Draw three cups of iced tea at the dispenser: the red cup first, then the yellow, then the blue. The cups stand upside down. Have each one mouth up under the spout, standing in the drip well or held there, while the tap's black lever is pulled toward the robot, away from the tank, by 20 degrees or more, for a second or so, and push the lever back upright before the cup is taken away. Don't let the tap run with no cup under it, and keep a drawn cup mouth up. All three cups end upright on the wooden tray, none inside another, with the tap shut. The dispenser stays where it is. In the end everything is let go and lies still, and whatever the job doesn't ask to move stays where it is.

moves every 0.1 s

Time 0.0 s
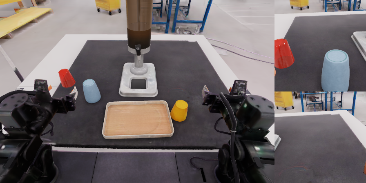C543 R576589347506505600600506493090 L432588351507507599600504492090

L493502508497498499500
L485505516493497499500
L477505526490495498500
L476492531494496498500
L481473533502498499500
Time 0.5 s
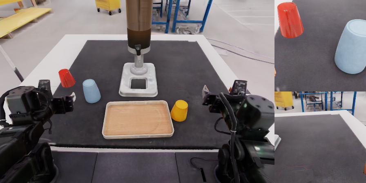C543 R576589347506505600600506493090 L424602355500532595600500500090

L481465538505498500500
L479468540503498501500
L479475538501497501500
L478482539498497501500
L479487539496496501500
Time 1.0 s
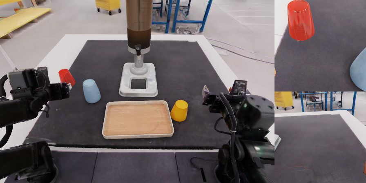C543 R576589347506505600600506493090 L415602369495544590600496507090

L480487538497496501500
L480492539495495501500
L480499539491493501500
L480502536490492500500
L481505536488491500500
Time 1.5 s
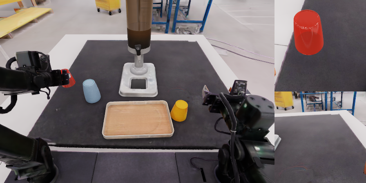C543 R576589347506505600600506493090 L409602384492552585599497511090

L484509533487491499500
L487511532487491499500
L492509521490493499500
L494509516491494499500
L494508514491494499500
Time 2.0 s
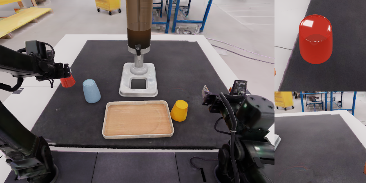C543 R576589347506505600600506493090 L404606396486563576598497520090

L494507517492495500500
L495505515493496500500
L496505511494496500500
L497504509494496500500
L498504509495496500500
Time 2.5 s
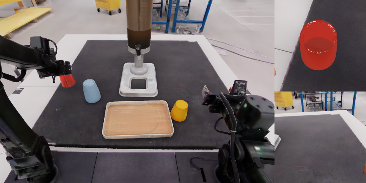C543 R576589347506505600600506493090 L402607401484568571597498523090

L498504509495497500500
L497504509495497500500
L497503508496497500500
L498502505497497500500
L499502503497498500500
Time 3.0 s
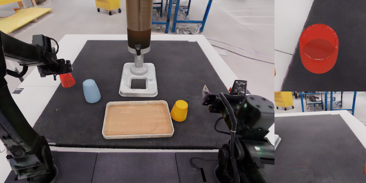C543 R576589347506505600600506493090 L402609404484571569597498525090

L500501502498498501500
L500500503
L500500503
L500500503
L500500503
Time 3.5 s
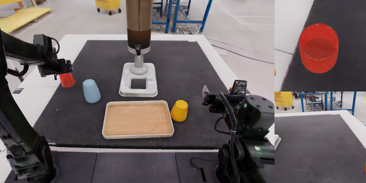C543 R576589347506505600600506493090 L402609404483571568597499526090

hold
hold
hold
hold
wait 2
L497510509
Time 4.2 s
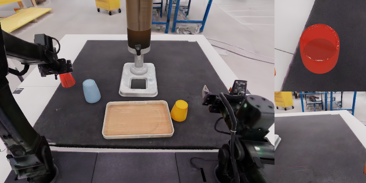C543 R576589347506505600600506493090 L402609405482572567596500527090

L495519516
L493524520
L494514516
L494504517504500500500
L493498518506500501500
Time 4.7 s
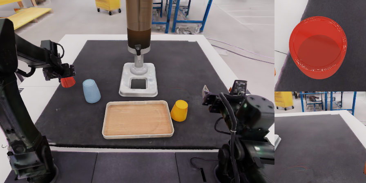C543 R576589347506505600600506493090 L401619408483576563596500527090

L493500519506500501500
L494504514505500500500
L494504512504500500500
L494501512504500500500
L494499513505500501500
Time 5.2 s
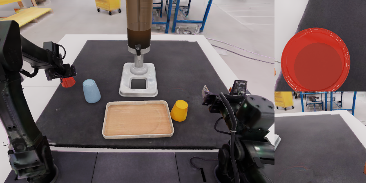C543 R576589347506505600600506493090 L400622412482575564596500527090

L494500512505500501500
L494501510504500500500
L494499509504500500500
L494496507504500500500
L495494506504500500500
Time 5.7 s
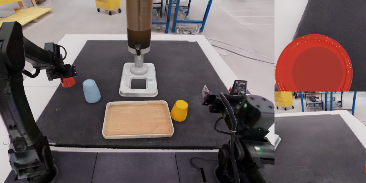C543 R576589347506505600600506493090 L400623414482575564596500527090

L496495506504500500500
L497495506504501500500
L496496505504501500500
L497497504503501500500
L498498503
hold
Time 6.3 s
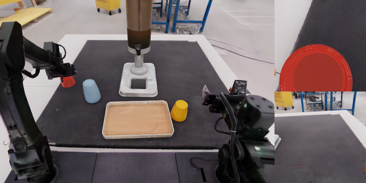C543 R576589347506505600600506493090 L399622415482572567596500527090

hold
hold
hold
hold
hold
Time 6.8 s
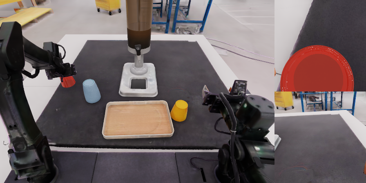C543 R576589347506505600600506493090 L399622416482572567596499527090

R495497502499499503500 L500501499500500500460
R490494505499498507500 L500501499500500501460
R481487509498496512500 L500501499500500501480
R478473511500497517500 L500502498499500500493
R477459513504498520500 L500502498499500500493
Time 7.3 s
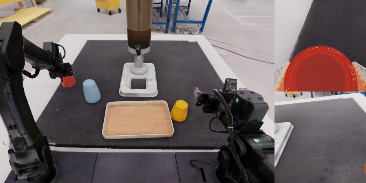C543 R568592350497517598599515501090 L399622416482572567596499526059

R479453514506500522500 L500502498499500500493
R480457515505501523500 L505491497500500498490
R479459515504501524500 L510480496500500496490
R480463515504501523500 L520471493501500491490
R481465514504501522500 L530460490503500486490
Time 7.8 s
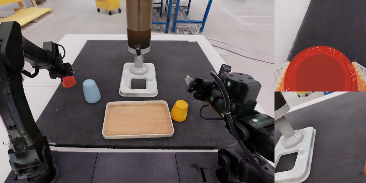C543 R558585354488520597592538504090 L400621415484573566596496527059

R485469512505501519500 L531456491504500485490
R484470512505500519500 L541458490506501482490
R482470512505500519500 L548468487505501479490
R483471511505499517500 L545479485503501480490
R481471512504499518500 L547483482502501478490
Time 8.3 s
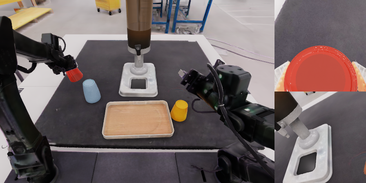C543 R551583358481521596584554504090 L412610413499570571594477525059

R481472513504499519500 L548482482503501477490
R481474512504498518500 L544480484503500479490
R479476512504498519500 L546475486505501479490
R477476513505497520500 L548472488507500477490
R477475512505497518500 L543474488506500480490
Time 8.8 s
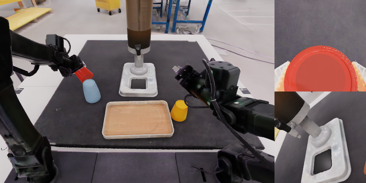C543 R544584361476522595574568503090 L427608407515568572586455524059

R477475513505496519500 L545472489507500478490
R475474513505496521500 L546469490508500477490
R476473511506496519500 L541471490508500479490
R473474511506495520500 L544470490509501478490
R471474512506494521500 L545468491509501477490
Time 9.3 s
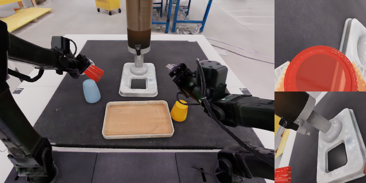C543 R538585365471522593563578501090 L439605404528561574575438523059

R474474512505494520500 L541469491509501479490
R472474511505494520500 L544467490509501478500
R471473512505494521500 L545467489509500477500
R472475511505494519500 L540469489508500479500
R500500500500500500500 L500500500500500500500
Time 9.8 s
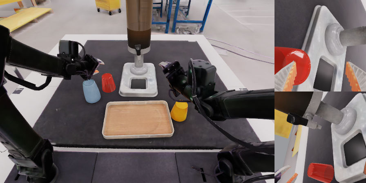C543 R530587369464519591548588501090 L456600400541548577559421518049

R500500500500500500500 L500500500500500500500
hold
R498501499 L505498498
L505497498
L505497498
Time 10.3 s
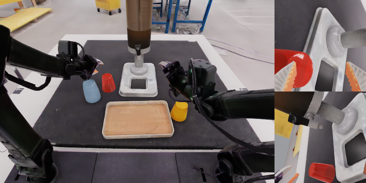C543 R530586368464519591547588501090 L454601401540549578559421519049

L506492498498503503540
L506486497497504507540
L506475497495507513522
L505466496493509518500
L505463492492510522500
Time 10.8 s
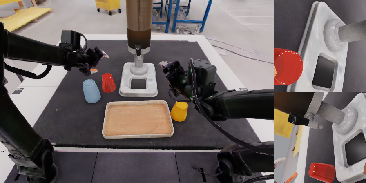C543 R530586368464519591547588501090 L458594403541556572568428517089

L502466488490510524500
L499479482488510525500
L497491480486510526500
L495508481484510527500
L496521482483510528500
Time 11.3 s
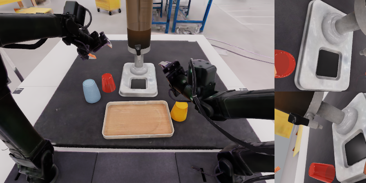C543 R530586368464519591547588501090 L462581402535570563585449510089

L494535483482510528500
L493540483483510528500
L492540486486510527500
L492536489489509524500
L491530491491508521500
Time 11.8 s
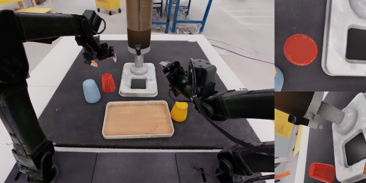C543 R530586368464519591547588501090 L463596399520586546597476503089

L490518493494505515500
L491513495495504513500
L492512495495503512500
L494513496495503512500
L495515495495503511500
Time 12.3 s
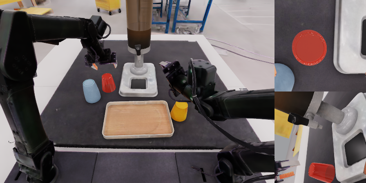C543 R530586368464519591547588501090 L463601398513590542599487499089

L494514494495503510500
L493512495495502510500
L493512495495502510500
L493511495495502509500
L493508494496501508500
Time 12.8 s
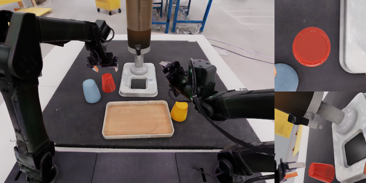C543 R530586368464519591548588501090 L463605398508592539600493496089

L493504495497501506500
L493502495497500505500
L494502495497500505500
L494502495497500505500
L495503496497500504500
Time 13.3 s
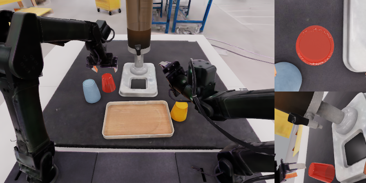C543 R530586368464519591548588501090 L462605398505592538600496495089

L496503496498500503500
L498502497
L499501498
hold
hold
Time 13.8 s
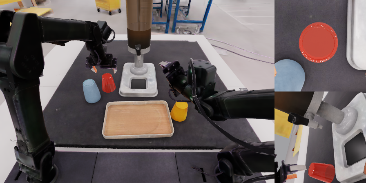C543 R530586368464519591548588501090 L461606397503593537600498495089

hold
L500514505
L499525509
L499532512
L499527510
L498523510
L498518510
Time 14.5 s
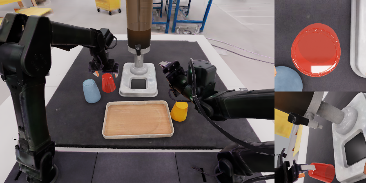C543 R530586368464519591548588501090 L462614399503594535600499494089

L497519510
L497520508
L497518507501498499500
L496516507
L496515507
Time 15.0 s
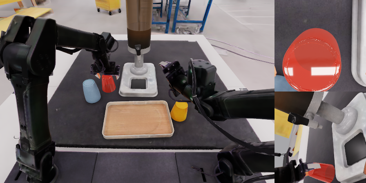C543 R530586368464519591548588501090 L463619401503593536600499494089

L495515507
L495515506
L494512505
L494510503
L493508503
